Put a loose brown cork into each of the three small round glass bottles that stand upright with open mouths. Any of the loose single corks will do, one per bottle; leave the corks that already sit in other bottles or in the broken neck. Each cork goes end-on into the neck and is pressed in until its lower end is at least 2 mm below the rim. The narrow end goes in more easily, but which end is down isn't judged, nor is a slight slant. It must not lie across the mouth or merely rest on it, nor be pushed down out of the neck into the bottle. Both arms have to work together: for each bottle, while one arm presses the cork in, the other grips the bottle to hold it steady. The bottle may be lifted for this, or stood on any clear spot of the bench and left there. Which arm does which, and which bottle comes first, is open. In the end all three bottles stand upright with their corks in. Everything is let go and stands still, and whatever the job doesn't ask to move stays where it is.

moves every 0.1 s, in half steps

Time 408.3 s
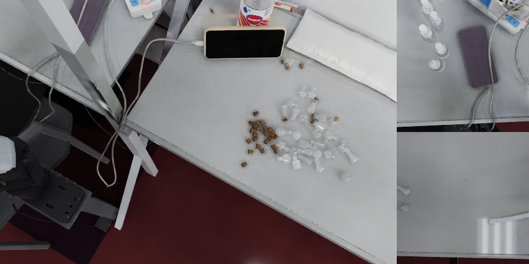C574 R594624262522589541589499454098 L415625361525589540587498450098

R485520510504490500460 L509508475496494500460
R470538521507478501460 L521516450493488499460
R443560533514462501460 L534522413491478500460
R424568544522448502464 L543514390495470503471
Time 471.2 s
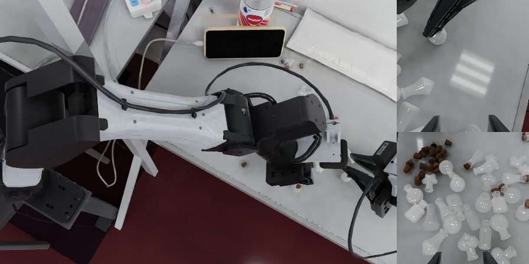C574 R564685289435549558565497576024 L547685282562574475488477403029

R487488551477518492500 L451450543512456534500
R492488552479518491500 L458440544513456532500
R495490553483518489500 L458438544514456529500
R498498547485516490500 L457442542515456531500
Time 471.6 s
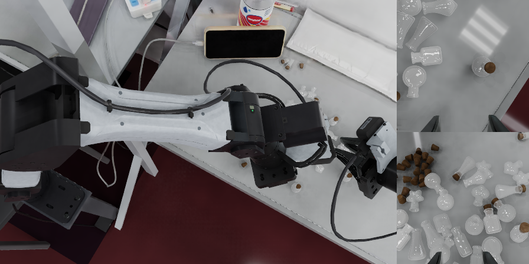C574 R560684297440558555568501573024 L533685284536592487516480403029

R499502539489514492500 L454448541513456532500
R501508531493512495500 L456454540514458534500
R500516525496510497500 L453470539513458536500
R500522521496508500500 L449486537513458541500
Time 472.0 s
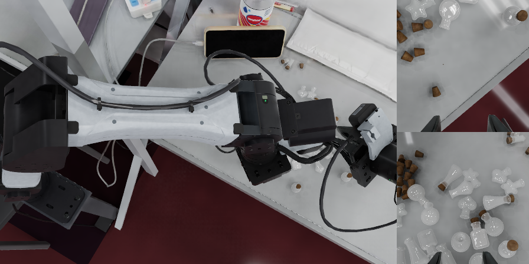C574 R559684301445561557571499570024 L524679286517598493535487407029

R496530514494506501500 L444498535512458543500
R497530506492504502500 L469496531512470526500
R498524501492502502500 L495492528511482508500
R501518497494502501500 L505490527511490499500
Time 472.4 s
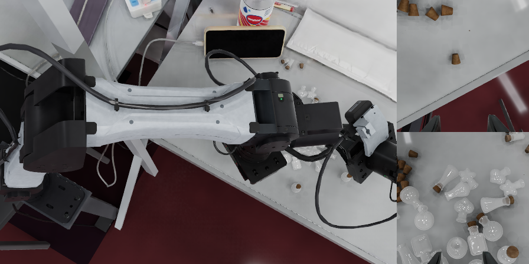C574 R558686303446562557572499570024 L517679287499600495549496413029

R502516499 L503490526509494500500
R502514499 L500492525510494501500
R500514500 L500492525510496501500
R500512500 L500494521509496500500
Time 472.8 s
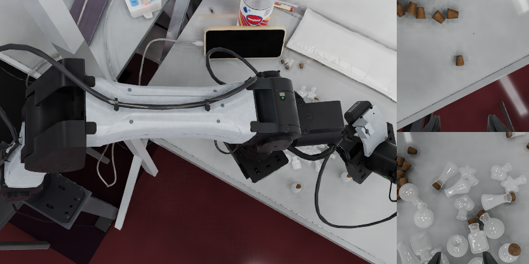C574 R558687303446562556572501569024 L517679288499600498551499414029

R500508500 L499498514
L499498510
L498498505
hold
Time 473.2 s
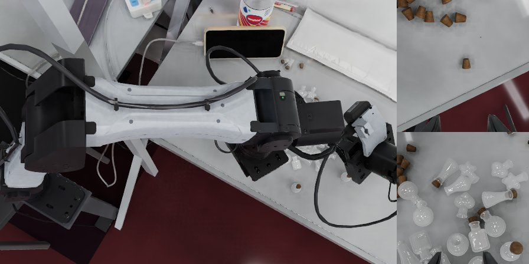C574 R558688303446563556572501569024 L517679289499600500551501414029

hold
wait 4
R495502503
R489504506500498500500
R482506510498496501500
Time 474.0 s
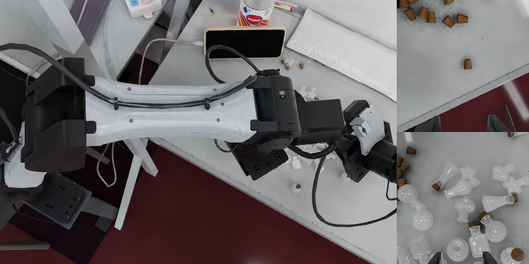C574 R557688304445563555572501570024 L517679290499600500551501414029

R482506512498494501500
R488502516
R493498517
R496500518504498498500
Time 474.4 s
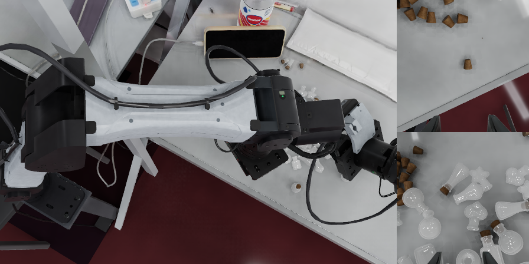C574 R554690304443563553570503572024 L517679290499600500551501414029

R497500515
R500504513
R504504511
R505502509
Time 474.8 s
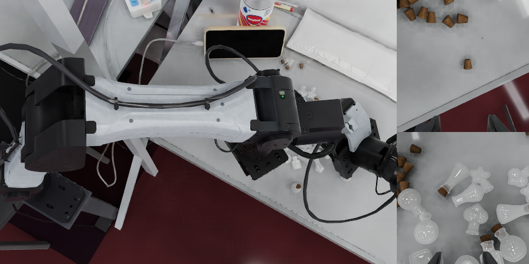C574 R553692305443563553569502572024 L517679290499600500551501414029

R503502505
R502502504
hold
hold
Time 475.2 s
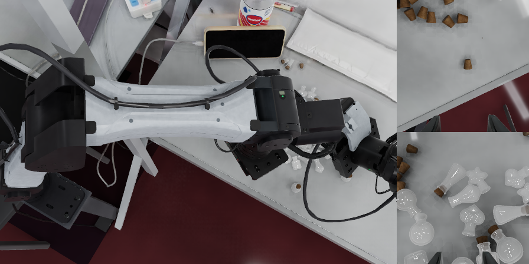C574 R554692306443563553569501572024 L517679290499600500551501414029

hold
hold
R500502500500500500483
R500500500500500500483
R500502500500500500493
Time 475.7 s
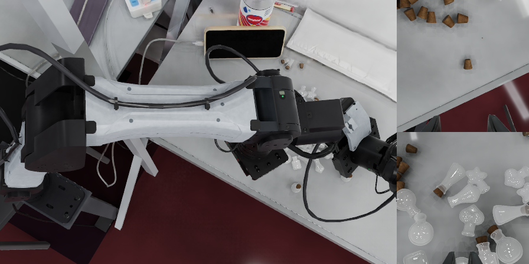C574 R554692306444563554569501572009 L517679290499600500551501414029

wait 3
R502492504502500499500
R503484510
R503470510
R503458510
R504446511506500499500
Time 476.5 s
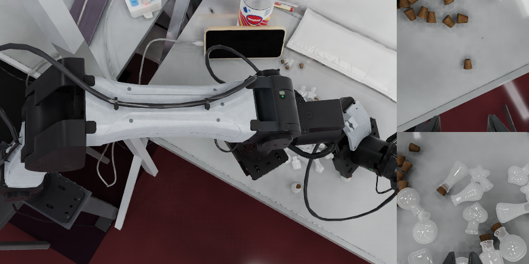C574 R553692305443564551569504572009 L517679290499600500551501414029

R504436511510500497500
R504430511511500496500
R504430511511500496500
R511430499510500497500
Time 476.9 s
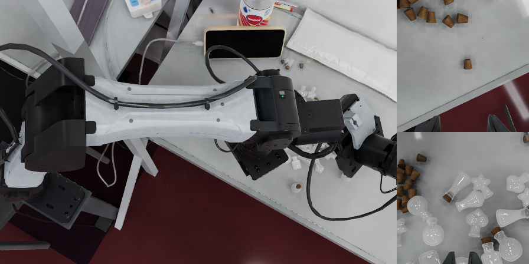C574 R553688305443564551569505572009 L517679290499600500551501414029

R515428485508500498500
R531436465511502496500
R545446453516504496500
R548462437514504497500
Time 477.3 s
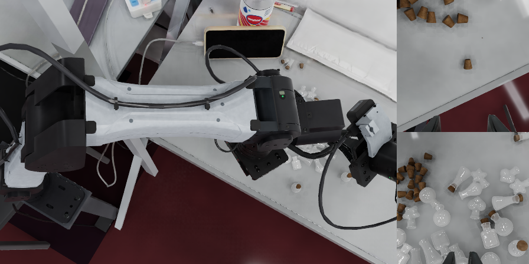C574 R558681299445565553572505569009 L517679290499600500551501414029

R537480421509500500500
R533486418511498499500
R534482420513498500500
R533482423515498499500
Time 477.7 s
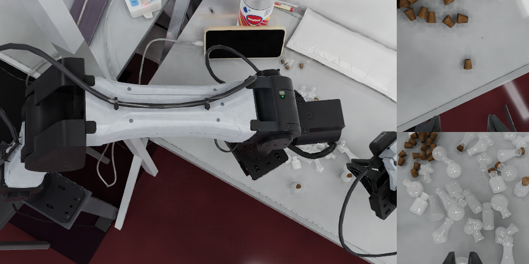C574 R565682285447565554575507566009 L517679290499600500551501414029

R533482423515498499500
R531482424516498496500
R533486427518496495500
R533492427517496493500
